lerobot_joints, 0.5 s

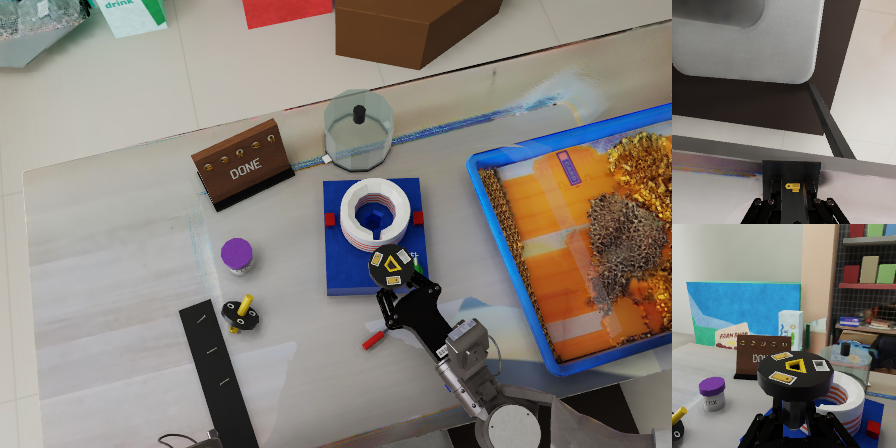R joints -9 52 -53 -118 17 -19 -44, 374 -120 146, 95 30 1, 30 -95 0, 20. L joints -90 48 132 -135 29 9 -61, 192 155 16, 3 0 -100, -9 100 0, 20. Camera 160 26 985, 34 -11 -93, -31 -95 0
{"right_j1.pos": -9.3, "right_j2.pos": 51.9, "right_j3.pos": -53.5, "right_j4.pos": -118.0, "right_j5.pos": 16.9, "right_j6.pos": -19.1, "right_j7.pos": -44.1, "right_grip.pos": 28, "left_j1.pos": -90.3, "left_j2.pos": 47.6, "left_j3.pos": 131.5, "left_j4.pos": -134.9, "left_j5.pos": 29.0, "left_j6.pos": 9.0, "left_j7.pos": -61.4, "left_grip.pos": 29}

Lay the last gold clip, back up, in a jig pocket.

{"right_j1.pos": -9.3, "right_j2.pos": 51.9, "right_j3.pos": -53.5, "right_j4.pos": -118.0, "right_j5.pos": 16.9, "right_j6.pos": -19.1, "right_j7.pos": -44.1, "right_grip.pos": 0, "left_j1.pos": -88.6, "left_j2.pos": 47.9, "left_j3.pos": 130.6, "left_j4.pos": -134.1, "left_j5.pos": 29.8, "left_j6.pos": 8.7, "left_j7.pos": -61.6, "left_grip.pos": 19}
